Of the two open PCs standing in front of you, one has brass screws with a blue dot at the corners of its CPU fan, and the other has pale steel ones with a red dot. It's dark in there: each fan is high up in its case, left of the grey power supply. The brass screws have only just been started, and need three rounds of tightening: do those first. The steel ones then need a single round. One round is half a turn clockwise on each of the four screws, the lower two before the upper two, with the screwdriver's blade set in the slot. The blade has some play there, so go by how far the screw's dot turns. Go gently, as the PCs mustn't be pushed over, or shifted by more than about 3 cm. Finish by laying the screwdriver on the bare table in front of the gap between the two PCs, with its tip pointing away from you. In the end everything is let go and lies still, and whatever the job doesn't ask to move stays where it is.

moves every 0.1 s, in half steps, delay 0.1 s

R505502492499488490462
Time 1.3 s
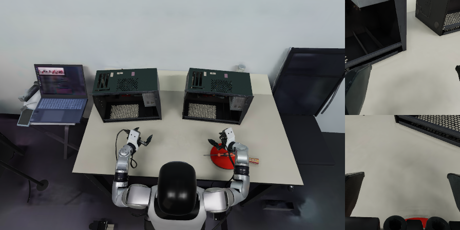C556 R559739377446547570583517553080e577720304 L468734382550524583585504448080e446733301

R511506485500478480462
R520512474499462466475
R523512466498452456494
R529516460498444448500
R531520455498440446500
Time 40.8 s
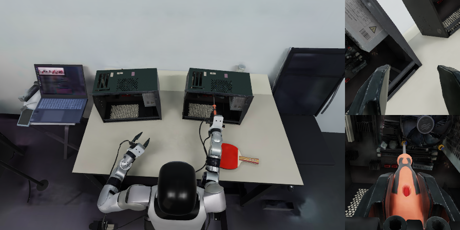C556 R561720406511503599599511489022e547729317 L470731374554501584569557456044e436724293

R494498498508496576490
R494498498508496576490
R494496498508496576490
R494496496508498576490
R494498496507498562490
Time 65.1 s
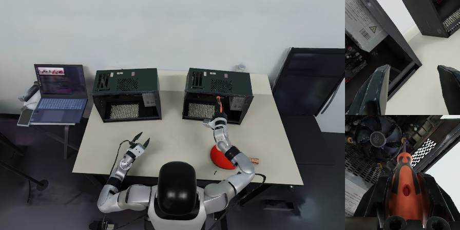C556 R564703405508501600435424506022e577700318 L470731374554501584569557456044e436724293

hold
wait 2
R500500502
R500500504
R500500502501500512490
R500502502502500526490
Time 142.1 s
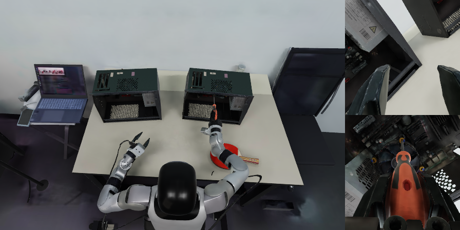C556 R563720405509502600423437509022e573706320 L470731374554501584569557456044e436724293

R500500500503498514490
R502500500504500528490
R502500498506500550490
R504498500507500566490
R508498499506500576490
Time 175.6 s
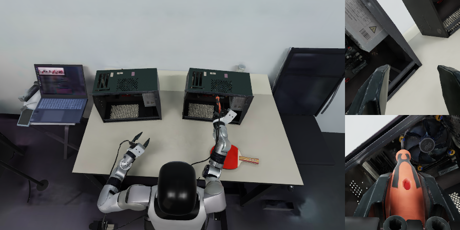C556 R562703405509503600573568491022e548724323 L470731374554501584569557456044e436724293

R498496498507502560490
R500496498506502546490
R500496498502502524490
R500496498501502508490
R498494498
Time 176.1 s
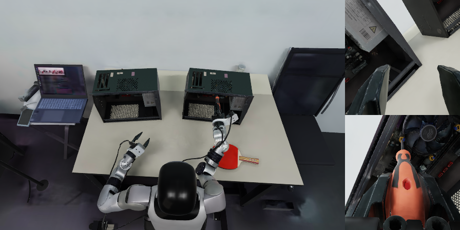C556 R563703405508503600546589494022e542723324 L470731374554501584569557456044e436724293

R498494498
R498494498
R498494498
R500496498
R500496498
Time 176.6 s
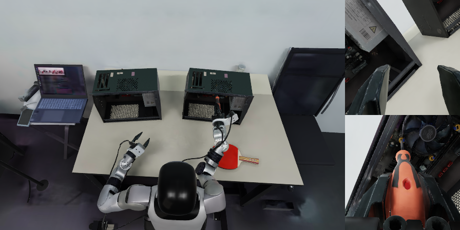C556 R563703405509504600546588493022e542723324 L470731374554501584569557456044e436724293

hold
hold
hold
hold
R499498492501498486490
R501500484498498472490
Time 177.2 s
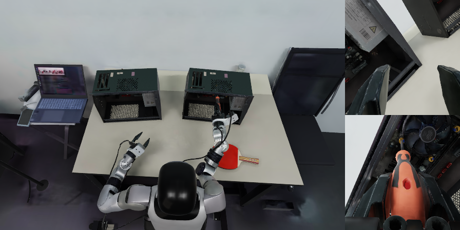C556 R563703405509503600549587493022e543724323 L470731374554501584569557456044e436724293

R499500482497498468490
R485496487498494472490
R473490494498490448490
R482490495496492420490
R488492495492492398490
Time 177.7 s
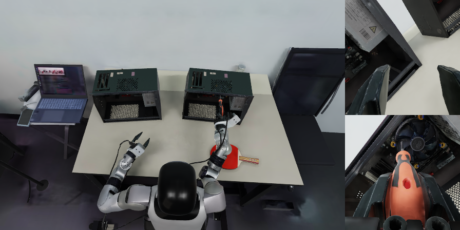C556 R567704401515504599576564486022e550726320 L470731374554501584569557456044e436724293

R486494497487490393490
R492496497485490389490
R498500498485492387490
R506502498485494383490
R516500497486496381490
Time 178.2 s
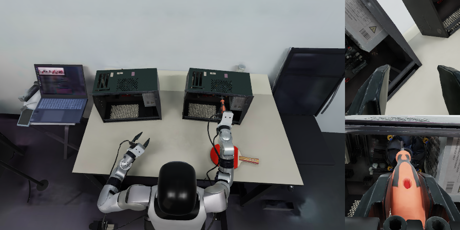C556 R568703399512502599597480489022e566722315 L470731374554501584569557456044e436724293

R522500498486498379490
R528500500486500379490
R532500501486500379490
R536498501486502381490
R534492503491502382490
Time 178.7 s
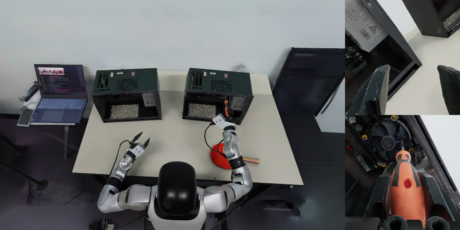C556 R574705398509503600539408499022e579710309 L470731374554501584569557456044e436724293

R537488505491504382490
R537486505493504384490
R537486507493506388490
R533486507496506394490
R531482510498508398490
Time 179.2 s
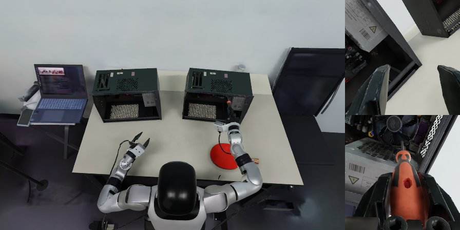C556 R579705399506504600453412506022e583701308 L470731374554501584569557456044e436724293

R527478510501508436490
R525476512506508471490
R525472510508510495490
R523466506510510501490
R518464505510508501490
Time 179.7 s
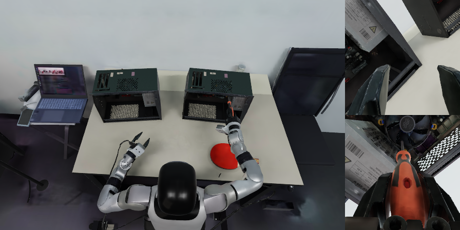C556 R580707400505506600429430508022e583698309 L470731374554501584569557456044e436724293

R518464505510508501490
R520464504510508501490
R520462504512510503490
R516468503510508503490
R510478501508504501490
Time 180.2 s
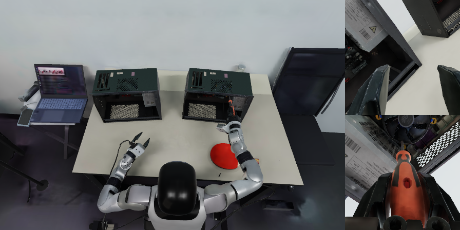C556 R581704400508503600430429508022e583698309 L470731374554501584569557456044e436724293

R504490502
R502496502
hold
hold
hold
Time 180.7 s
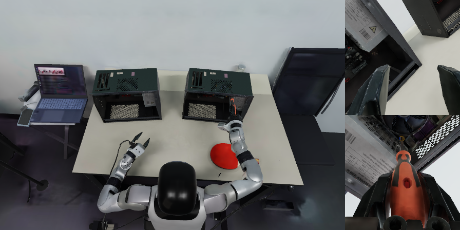C556 R582703401509501600430429507022e583698310 L470731374554501584569557456044e436724293

R498502502500500496490
R498504504497500492490
R498504504497500492490
R500508502
R500508500
R500506500
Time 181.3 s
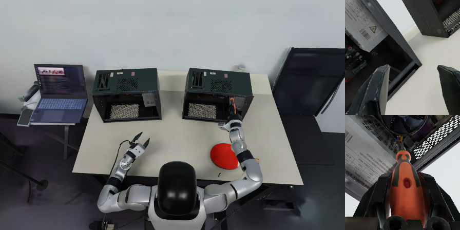C556 R582702401508501600428431507022e583698310 L470731374554501584569557456044e436724293

R500506500
R500504500
hold
hold
hold
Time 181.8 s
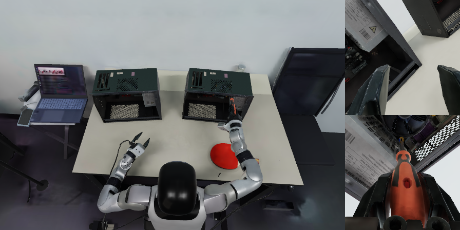C556 R582703401508502600427432507022e583698310 L470731374554501584569557456044e436724293

hold
R500500502
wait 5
R500500504
R500500506
R500500504
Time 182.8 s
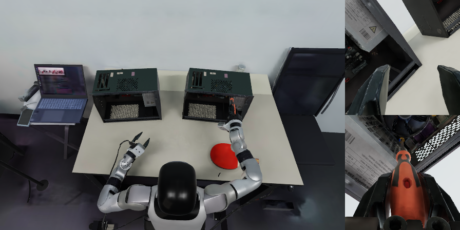C556 R582703402509502600427432507022e582698310 L470731374554501584569557456044e436724293

hold
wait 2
R500502496
R499502492
R501502488
R505500488
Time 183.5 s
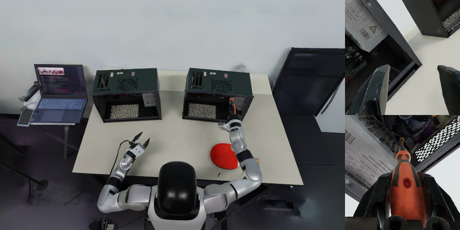C556 R582704401509502600427432508022e582698310 L470731374554501584569557456044e436724293

R504498496
R504498502
R504500504
hold
hold
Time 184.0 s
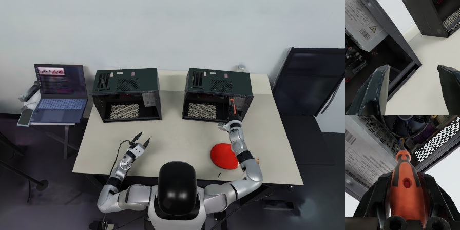C556 R582703401509502600427432507022e583698310 L470731374554501584569557456044e436724293

hold
hold
R500498502
R500498504
hold
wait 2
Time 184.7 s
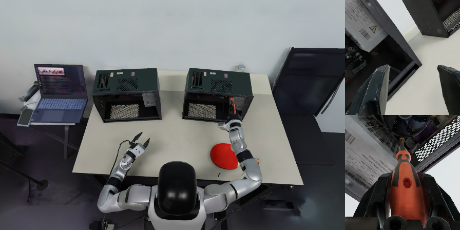C556 R582703402509502600427432508022e582698310 L470731374554501584569557456044e436724293

hold
R500500502
R500500504
hold
hold
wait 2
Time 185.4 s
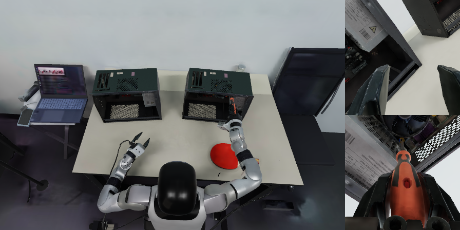C556 R582703402508502600427432507022e582698310 L470731374554501584569557456044e436724293

R500500496
R499500492
R499502488
R503502486
R504498494
R506496502
R506498504
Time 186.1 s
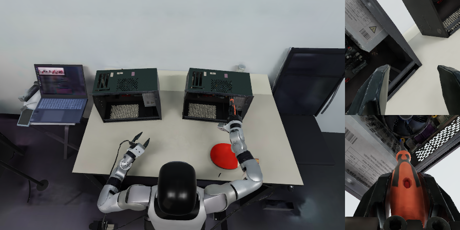C556 R581703401508502600427432507022e583698310 L470731374554501584569557456044e436724293

hold
hold
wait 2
R502498502
R502498504
hold
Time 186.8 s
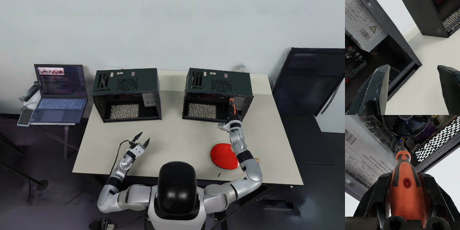C556 R582703401509502600427432507022e583698310 L470731374554501584569557456044e436724293

hold
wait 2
R498500502
R498500504
hold
hold
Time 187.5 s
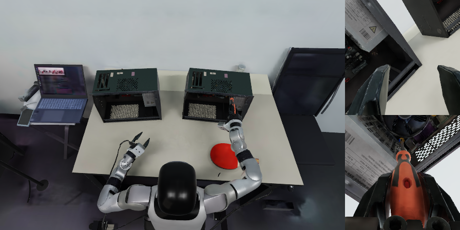C556 R582703402508502600428431507022e582698311 L470731374554501584569557456044e436724293

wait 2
R500502496
R499502492
R501502488
R505500488
R504500494
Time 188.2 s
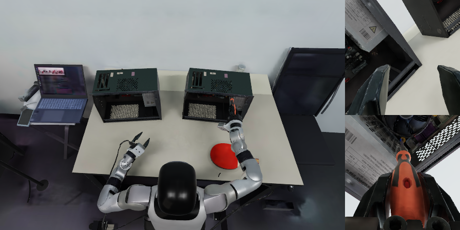C556 R582703401509502600427432508022e583698310 L470731374554501584569557456044e436724293

R504500498
R504502500
R504500500
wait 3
R502500500
R502500502500502498490
hold
hold
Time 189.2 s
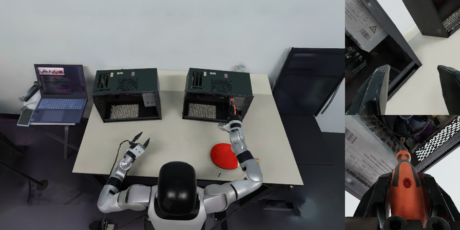C556 R582703401509502600427432508022e583698310 L470731374554501584569557456044e436724293

hold
hold
hold
R500502504
R500500506
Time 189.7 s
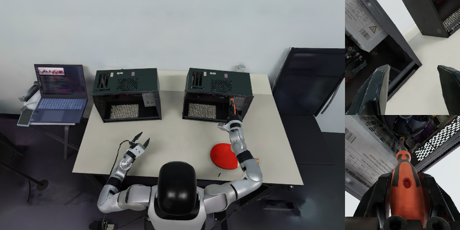C556 R582703401509502600427432508022e583698310 L470731374554501584569557456044e436724293

R500502504
hold
hold
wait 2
R498504500
R498502500
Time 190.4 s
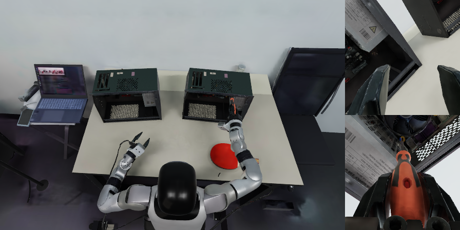C556 R582703402509502600427432508022e582698311 L470731374554501584569557456044e436724293

hold
hold
hold
R500502502
R500502504
R500500504
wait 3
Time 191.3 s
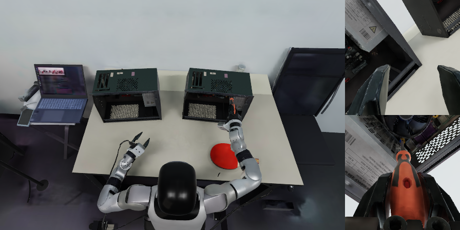C556 R582704402509502600427432508022e582699311 L470731374554501584569557456044e436724293

R500500502
R500500504
R502498504501500514490
R502498502502500528490
R504498500506500554490
R506498498508500570490
R508498497508500580490
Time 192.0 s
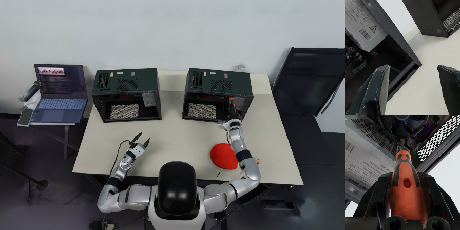C556 R582704403509502600446416506022e581700311 L470731374554501584569557456044e436724293

R508498497509500582490
R508498499509502582490
R508498499509502582490
R510500497507502582490
R510502497507502584490
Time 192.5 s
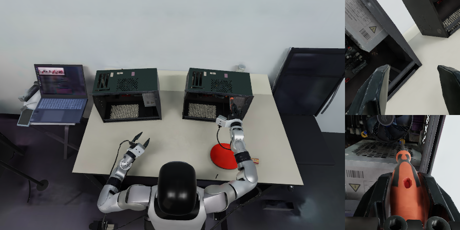C556 R582704403509501600503400501022e580705311 L470731374554501584569557456044e436724293

R510502497507502584490
R510502497507502582490
R508502497507502582490
R508504497507502582490
R506504498507502582490
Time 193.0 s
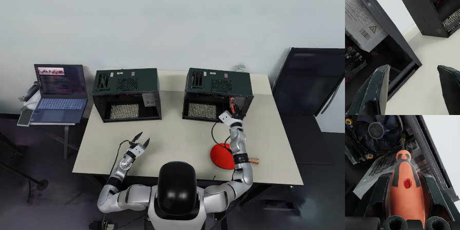C556 R582704403511502599561421495022e577711312 L470731374554501584569557456044e436724293

R506504498508500580490
R504502496508500580490
R504502496508500580490
R502502498506500580490
R502500498508500580490
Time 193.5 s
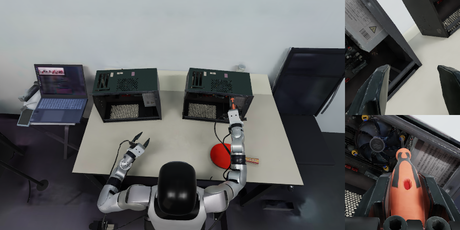C556 R582705403510503599595471491022e573716314 L470731374554501584569557456044e436724293

R500500498508502578490
R500498498508502578490
R500496498508502578490
R500496496508502578490
R500496496508502578490
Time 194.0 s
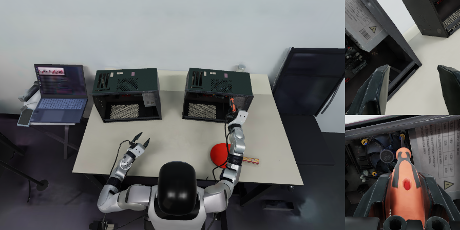C556 R581705403509503600594532490022e567720317 L470731374554501584569557456044e436724293

R500494496508502576490
R500494498508502576490
R502494498508502576490
R502494498507502562490
R504494498504502548490
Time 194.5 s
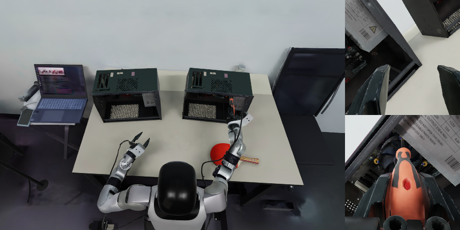C556 R580705403508503600560579493022e561721320 L470731374554501584569557456044e436724293

R504494498502502526490
R504494498501502510490
R502494500
R502494500
R502496500
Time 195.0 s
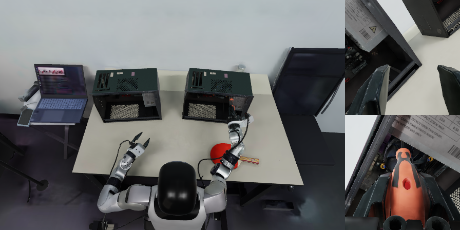C556 R581704403507503600550586494022e559721321 L470731374554501584569557456044e436724293

R502496500
R502494500
R502496498
hold
R501498492499502482490
R501498488497502468490
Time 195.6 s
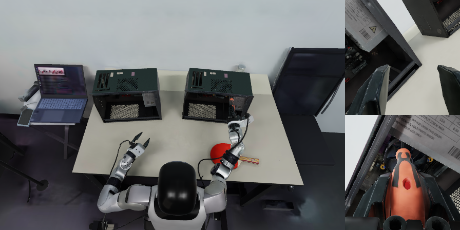C556 R581704403508503600551586493022e559722321 L470731374554501584569557456044e436724293

R501498484497502464490
R501498482497500468490
R485498483504496470490
R473500486505496467490
R464506481511496457490
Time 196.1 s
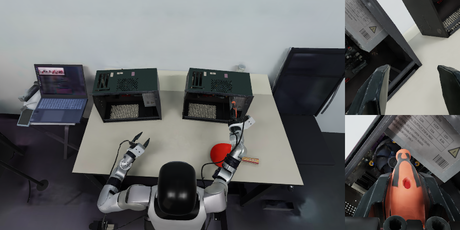C556 R583707399513504599569571489022e561725316 L470731374554501584569557456044e436724293

R454508476512496447490
R455502465513492439490
R457494459515490435490
R468490450513486435490
R475484444513486435490
